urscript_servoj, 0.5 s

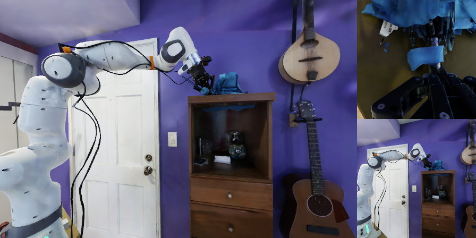R joints -42 7 1 -74 6 116 144, 555 -455 416, 49 -30 -82, -16 -95 26, 7. Camera -59 -650 289, 83 55 -1, 55 -83 -1
servoj([-0.7262, 0.1214, 0.0089, -1.2882, 0.1087, 2.0306, 2.5100])
rq_move(234)

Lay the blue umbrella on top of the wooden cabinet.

servoj([-0.7268, 0.1186, 0.0085, -1.3051, 0.1013, 2.0341, 2.5192])
rq_move(255)
